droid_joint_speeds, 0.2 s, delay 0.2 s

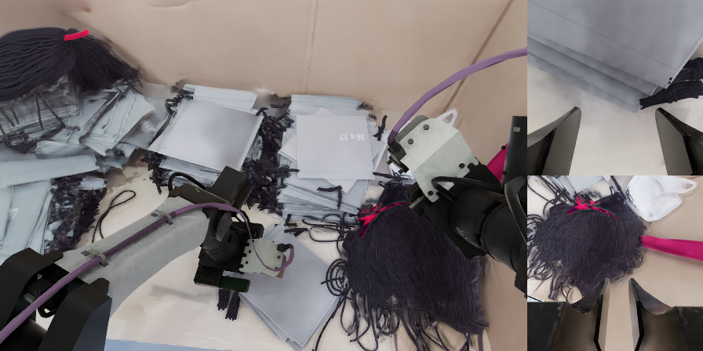R joints 4 76 90 -62 0 -46, 325 -231 310, 68 5 -73, 57 -66 49, 20. L joints -22 109 71 -48 14 76, 313 92 24, -4 -25 -97, -99 15 1, 77. Camera 110 -7 705, 52 5 -85, 9 -100 0

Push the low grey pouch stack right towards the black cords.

[0.00, 0.00, 0.00, 0.00, 0.00, 0.00, 0.77, 0.23, -0.21, 0.21, -0.46, 0.01, 0.25, 0.11]
